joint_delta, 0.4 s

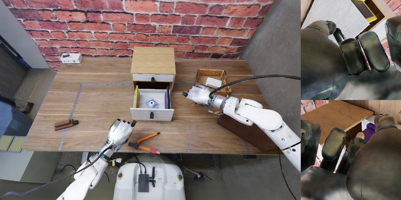R joints -43 -67 -21 -109 -59 26 2, 570 -208 174, 32 16 -93, -60 -73 -33, 31, tips 41 -140 240, 43 -180 240, 32 -140 150, 53 -143 143, 67 -149 120. L joints 86 46 21 -129 80 16 7, 427 92 125, 56 -29 -78, 74 -24 63, 0, tips -1 160 230, -2 169 228, 4 149 142, 22 154 133, 41 162 118. Camera 148 3 833, 52 0 -85, 1 -100 0

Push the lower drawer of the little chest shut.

R196413721495705344473503t500500500i500500500 L403546589554692452562501
